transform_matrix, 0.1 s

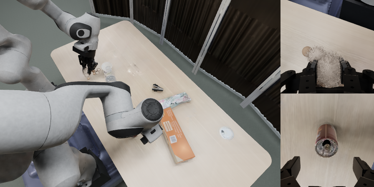R 312 -265 164, -2 26 -97, -100 -9 0, 75. L 268 218 105, -44 -19 -88, -40 92 0, 28. Camera 168 -505 923, 30 43 -86, 83 -56 1
right matrix: 0.090 -0.996 -0.025 0.312 -0.962 -0.093 0.257 -0.265 -0.258 0.000 -0.966 0.164; gripper: 0.075
left matrix: -0.803 -0.400 -0.441 0.268 -0.353 0.916 -0.188 0.218 0.479 0.005 -0.878 0.105; gripper: 0.028

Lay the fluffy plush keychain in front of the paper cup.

right matrix: 0.090 -0.996 -0.025 0.312 -0.962 -0.093 0.257 -0.265 -0.258 0.001 -0.966 0.164
left matrix: -0.808 -0.398 -0.434 0.254 -0.353 0.917 -0.184 0.209 0.472 0.005 -0.882 0.072; gripper: 0.000
